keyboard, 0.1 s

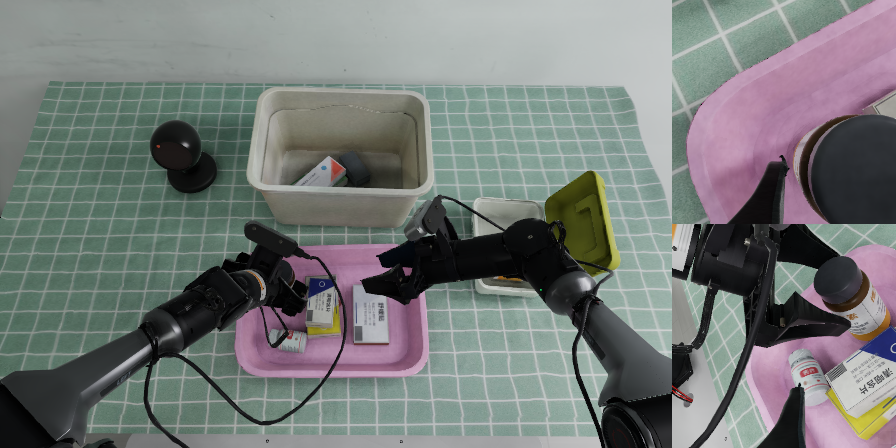R 63 680 275, -85 53 7, 39 53 75, 70. L -97 770 296, 23 87 44, 88 1 -48, 74. Camera 862, 0 89 46, 100 0 0

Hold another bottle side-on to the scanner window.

L> d1 f4 w1
